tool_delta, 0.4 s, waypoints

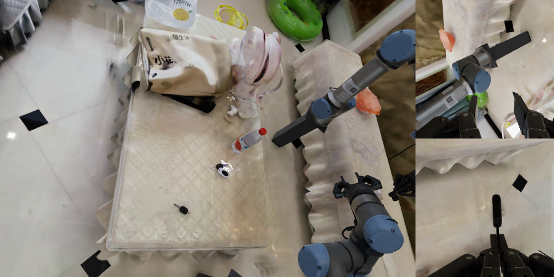R 1189 678 205, -8 92 -38, -20 -39 -90, 3. L 777 563 213, 54 54 64, -60 78 -15, 42. Camera 945, 35 84 41, 92 -38 0

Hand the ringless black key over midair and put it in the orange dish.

R695378489502516463497 L500500500500500500501
